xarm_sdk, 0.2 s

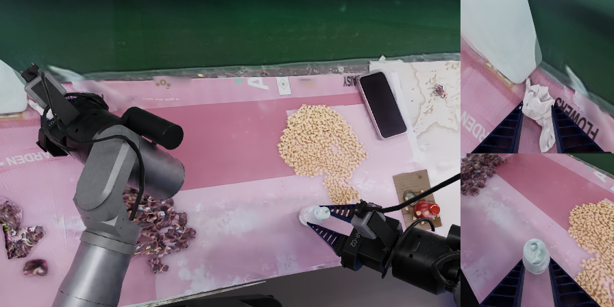R 206 -124 40, 45 62 -65, 81 -59 1, 34. L 417 351 22, 54 56 -63, 72 -69 1, 39. Camera 151 199 722, 25 -23 -94, -6 -97 22
right.set_servo_cartesian([206.1, -124.2, 39.8, 179.5, -49.7, 54.5])
right.set_gripper_position(278)
left.set_servo_cartesian([417.3, 351.2, 22.1, 179.5, -51.1, 46.4])
left.set_gripper_position(321)

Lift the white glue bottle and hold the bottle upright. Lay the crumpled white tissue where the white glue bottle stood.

right.set_servo_cartesian([206.9, -123.5, 39.8, 179.6, -49.7, 54.5])
right.set_gripper_position(176)
left.set_servo_cartesian([418.3, 352.6, 22.3, 180.1, -51.4, 45.9])
left.set_gripper_position(176)
